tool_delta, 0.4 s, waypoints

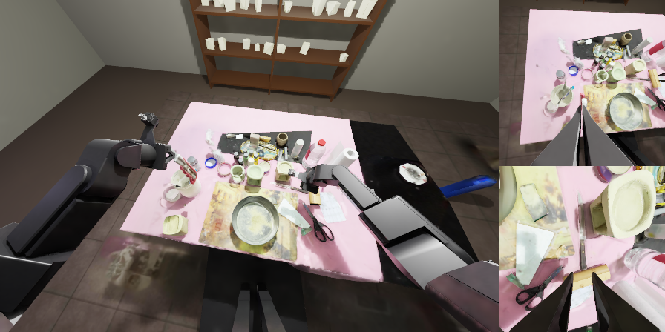R 257 655 273, -7 98 19, 33 -15 93, 29. L -246 392 262, 19 82 53, 97 -8 -22, 2. Base. Camera 776, 0 87 50, 100 0 0

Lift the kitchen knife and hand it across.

R492502518499493498501 L500477497506501501498 B500500500
